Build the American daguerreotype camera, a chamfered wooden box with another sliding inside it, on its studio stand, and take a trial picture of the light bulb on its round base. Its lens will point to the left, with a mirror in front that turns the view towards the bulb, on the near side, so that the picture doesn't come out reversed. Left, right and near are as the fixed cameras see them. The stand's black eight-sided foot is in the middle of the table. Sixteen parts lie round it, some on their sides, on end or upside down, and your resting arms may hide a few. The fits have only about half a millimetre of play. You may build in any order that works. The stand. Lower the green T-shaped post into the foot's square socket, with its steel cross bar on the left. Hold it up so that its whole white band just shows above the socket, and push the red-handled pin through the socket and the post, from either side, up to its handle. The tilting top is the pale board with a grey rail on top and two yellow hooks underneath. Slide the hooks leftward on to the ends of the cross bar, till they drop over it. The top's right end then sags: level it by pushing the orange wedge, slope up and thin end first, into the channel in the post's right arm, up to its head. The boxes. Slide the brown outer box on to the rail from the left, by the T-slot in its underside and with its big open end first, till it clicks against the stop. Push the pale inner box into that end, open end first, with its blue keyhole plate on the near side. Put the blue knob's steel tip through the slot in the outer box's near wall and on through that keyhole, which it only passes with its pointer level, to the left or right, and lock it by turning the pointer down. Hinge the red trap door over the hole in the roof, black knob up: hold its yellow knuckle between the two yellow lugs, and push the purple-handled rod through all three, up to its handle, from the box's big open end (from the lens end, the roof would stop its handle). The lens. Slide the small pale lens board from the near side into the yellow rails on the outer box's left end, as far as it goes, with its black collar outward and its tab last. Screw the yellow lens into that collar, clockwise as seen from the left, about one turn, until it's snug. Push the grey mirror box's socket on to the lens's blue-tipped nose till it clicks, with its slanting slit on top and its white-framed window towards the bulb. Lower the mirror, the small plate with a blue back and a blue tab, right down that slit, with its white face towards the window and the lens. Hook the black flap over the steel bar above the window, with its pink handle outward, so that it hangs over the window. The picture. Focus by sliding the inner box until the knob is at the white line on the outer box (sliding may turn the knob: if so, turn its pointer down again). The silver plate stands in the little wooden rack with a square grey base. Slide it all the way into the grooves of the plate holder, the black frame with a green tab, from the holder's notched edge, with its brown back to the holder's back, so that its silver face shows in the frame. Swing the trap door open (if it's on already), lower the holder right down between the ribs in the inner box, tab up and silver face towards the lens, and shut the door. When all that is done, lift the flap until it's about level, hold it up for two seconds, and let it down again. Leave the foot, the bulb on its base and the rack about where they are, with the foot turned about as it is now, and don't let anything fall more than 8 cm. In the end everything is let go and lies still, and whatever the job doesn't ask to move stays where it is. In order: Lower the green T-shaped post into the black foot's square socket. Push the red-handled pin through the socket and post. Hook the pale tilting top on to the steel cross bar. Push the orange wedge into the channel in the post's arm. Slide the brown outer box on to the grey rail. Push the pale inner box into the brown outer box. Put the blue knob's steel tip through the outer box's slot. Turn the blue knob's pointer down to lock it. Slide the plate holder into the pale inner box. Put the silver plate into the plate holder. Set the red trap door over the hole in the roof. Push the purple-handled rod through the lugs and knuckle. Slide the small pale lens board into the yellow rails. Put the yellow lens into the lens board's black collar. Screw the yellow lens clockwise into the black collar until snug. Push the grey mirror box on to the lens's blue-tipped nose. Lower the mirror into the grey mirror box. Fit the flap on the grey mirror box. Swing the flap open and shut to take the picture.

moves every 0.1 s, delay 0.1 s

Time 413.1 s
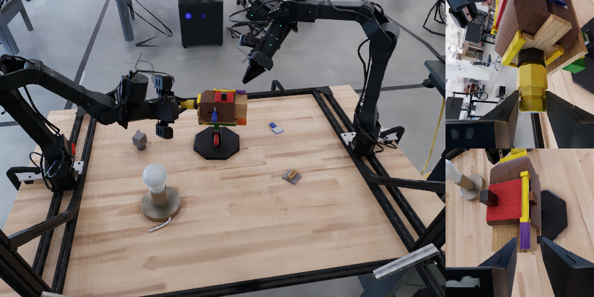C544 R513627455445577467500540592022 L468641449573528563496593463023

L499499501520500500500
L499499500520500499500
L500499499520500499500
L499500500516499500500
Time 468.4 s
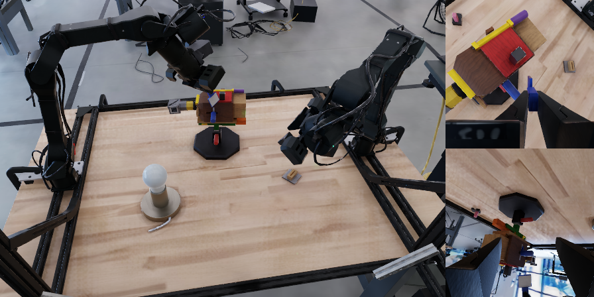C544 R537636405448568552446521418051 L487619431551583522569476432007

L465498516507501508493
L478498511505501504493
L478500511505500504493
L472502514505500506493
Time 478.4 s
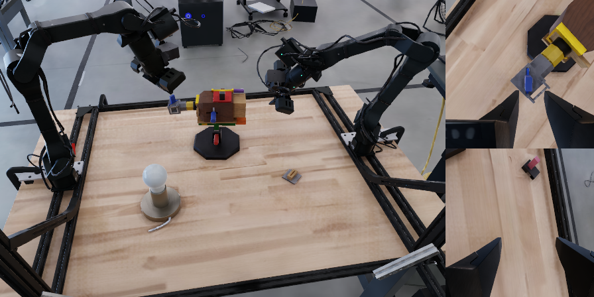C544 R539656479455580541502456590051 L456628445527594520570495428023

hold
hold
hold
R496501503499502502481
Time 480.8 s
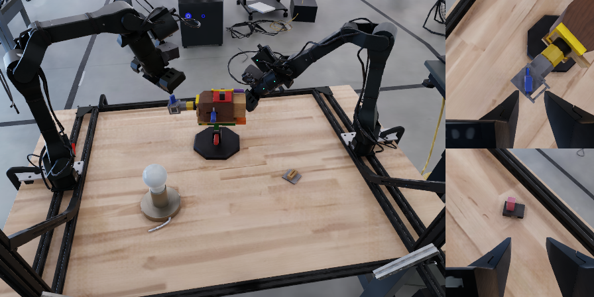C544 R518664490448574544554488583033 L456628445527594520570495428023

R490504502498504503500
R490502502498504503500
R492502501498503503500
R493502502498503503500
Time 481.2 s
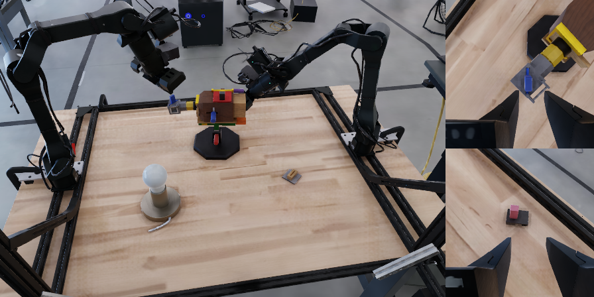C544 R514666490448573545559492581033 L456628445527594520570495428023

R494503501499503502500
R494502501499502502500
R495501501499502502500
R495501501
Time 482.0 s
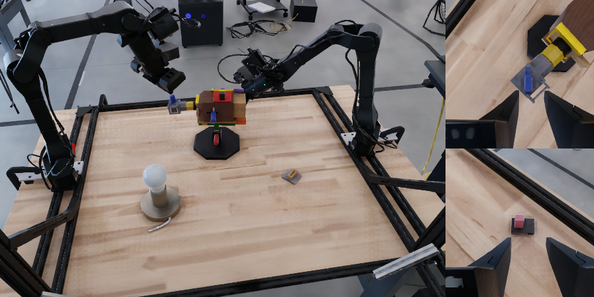C544 R510667491447572546563497578033 L456628445527594520570495428023

R496501500
R496501501499502501500
R495501501
R495502501499502501500
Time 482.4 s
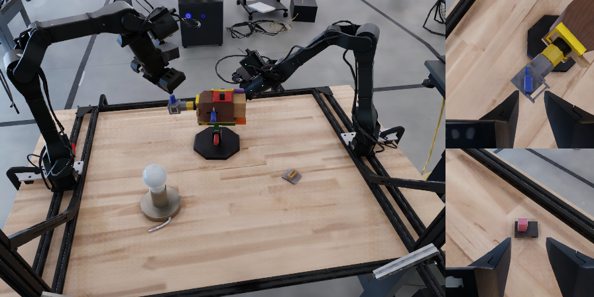C544 R508667491447571546565499576033 L456628445527594520570495428023

R495502500
R497501500499501501500
hold
hold
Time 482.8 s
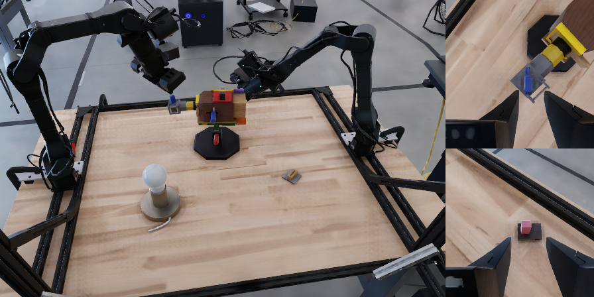C544 R506668491447571546566500575033 L456628445527594520570495428023

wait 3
R498502502
R495505505
R494507505
R495507505
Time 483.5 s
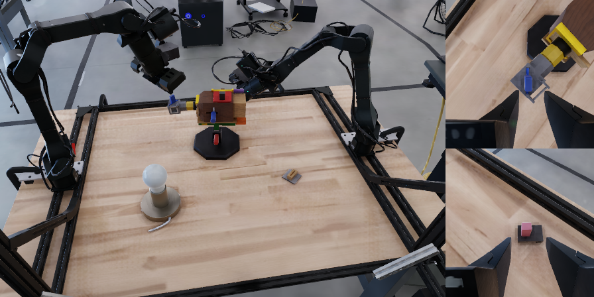C544 R505670492447571546566501575033 L456628445527594520570495428023

R495506504500499501500
R495505504
R495505503
R497504503
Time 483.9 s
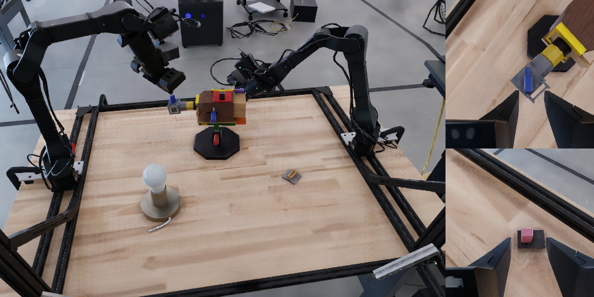C544 R503672494446571545566501575033 L456628445527594520570495428023

R497504503
R497503503
R496503502
R497503503
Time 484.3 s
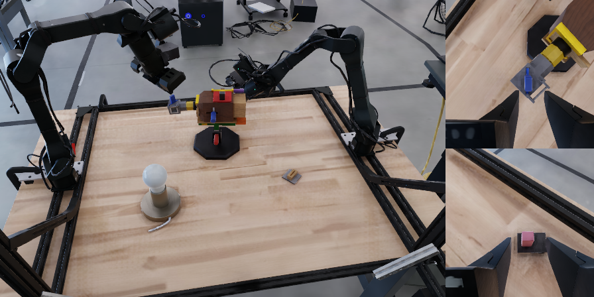C544 R502673495446571546566501575033 L456628445527594520570495428023

R497503502
R497503502
R497503502
R498503502
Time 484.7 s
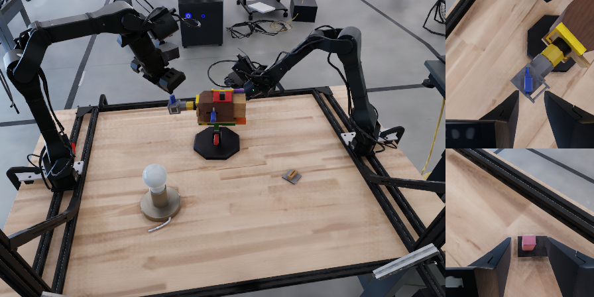C544 R501675496446571546566501575033 L456628445527594520570495428023

R498502502
R497502502
R497503502
R497503502
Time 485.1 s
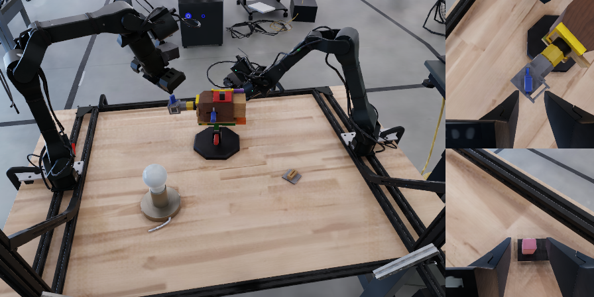C544 R500676497446571546566501575033 L456628445527594520570495428023

R498502501500499500468
R499501500501499500468
R499501500500500500480
R500501500500500500490
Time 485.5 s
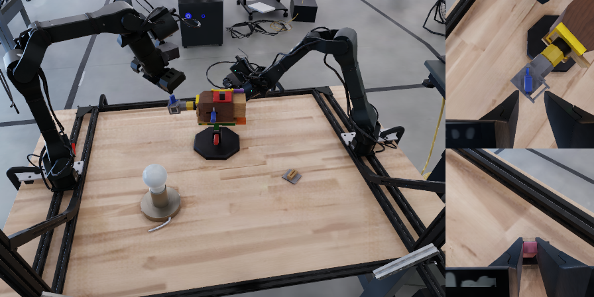C544 R500676497446571546565501576011 L456628445527594520570495428023

R500500500500500500490
R501501499500500499490
hold
hold
hold
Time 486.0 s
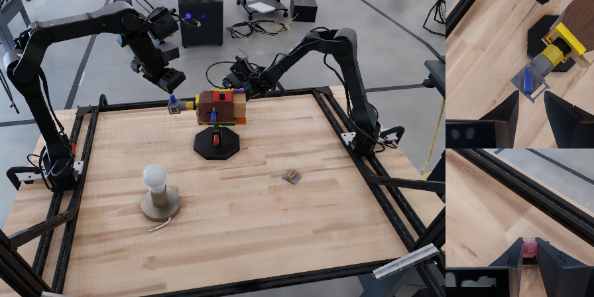C544 R500676497446571546565501576011 L456628445527594520570495428023

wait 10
R500497500 L496496498
R501494500 L491492496
R500493499 L490490494
R499493501 L494494496
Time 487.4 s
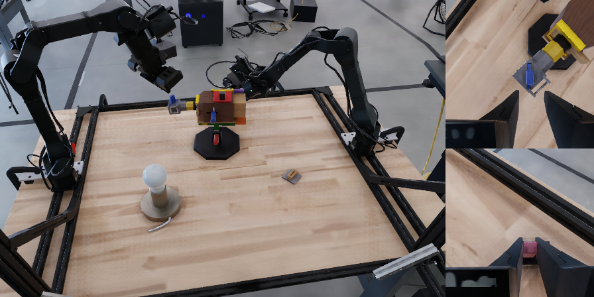C544 R500675497447571546565500576011 L454626444527594520570495429023

R500493501 L495494495
R500491500 L492492494
R500489500 L490490493
R501490500501499500490 L490490494
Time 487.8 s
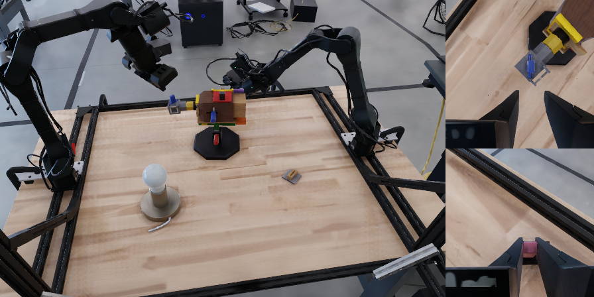C544 R500673497447571546565500576011 L451623442527594520570495429023

R501490500 L491490494
R501490501 L491490494
R501490500 L491491494
R504489500501500500490 L493493495
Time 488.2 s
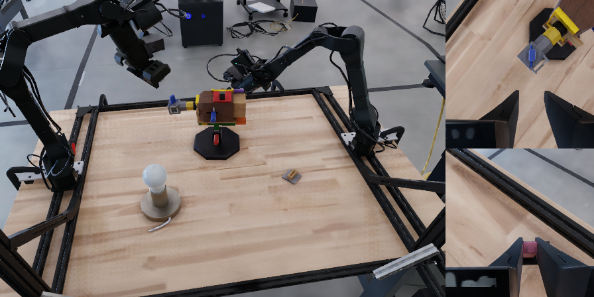C544 R501669497446571546565500576011 L447619439527594520570495429023

R505487499502499499490 L495495496
R506486499503499499490 L496495497
R506486499503499499490 L495495497
R506486499 L496496497
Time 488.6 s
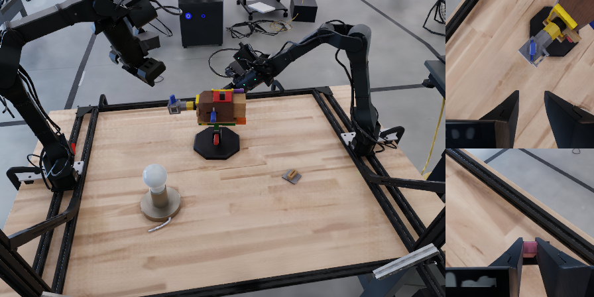C544 R503663497447570547564497577011 L445617438527594520570495429023

R506485499502499500490 L496496498
R506487499502498499490 L496495498
R505487499503498499490 L498497498
R505486498503499499490
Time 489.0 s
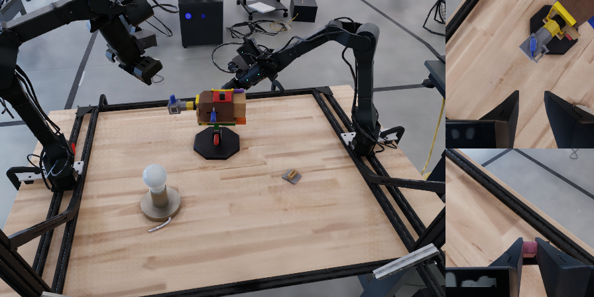C544 R505658496446570548562494578011 L444615437527594520570495429023

R506486498503499499490
R506485498503499499490
R506485498503499499490
R506486498503498498490
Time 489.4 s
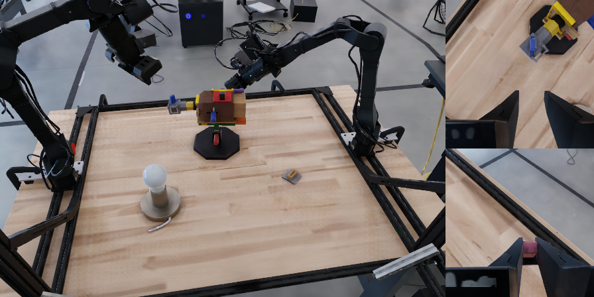C544 R508652495447568550561490579011 L444615437527594520570495429023

R505486498504498498490
R503489499503499499490
R503489498503499500490
R504486497503499499490
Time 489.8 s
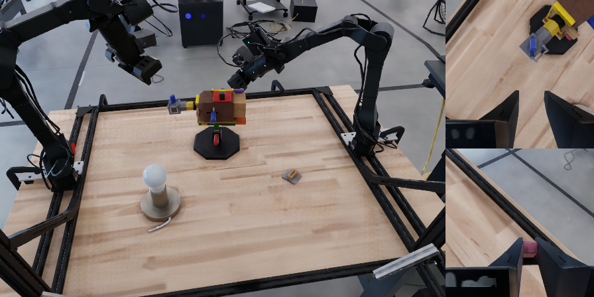C544 R509648495447567551559486580011 L444615437527594520570495428023

R504485496504498498490
R503485496504498498490
R504485496505498499490
R504484496504498499490
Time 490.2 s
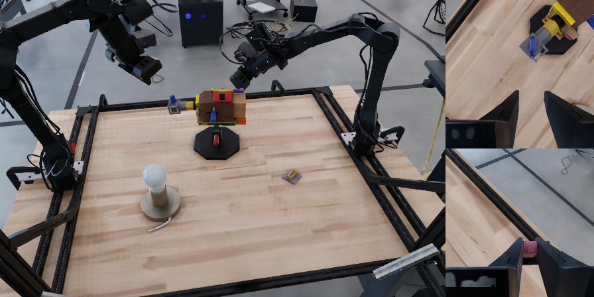C544 R511642493447566554557480580011 L444615437527594520570495428023

R504485496504498499490
R502489497503499499490
R501489496504499499490
R502487495504498498490
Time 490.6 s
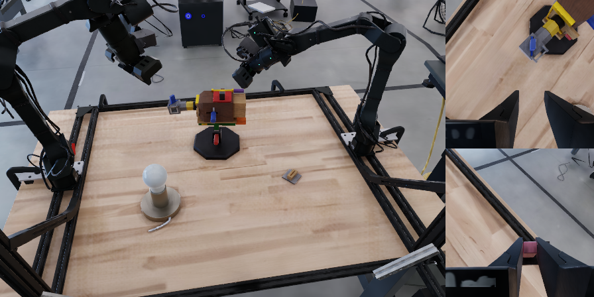C544 R512638492447564556554475580011 L444615437527594520570495428023

R502485494505498498490
R502485494505498498490
R502486494505498498490
R502485494505497498490
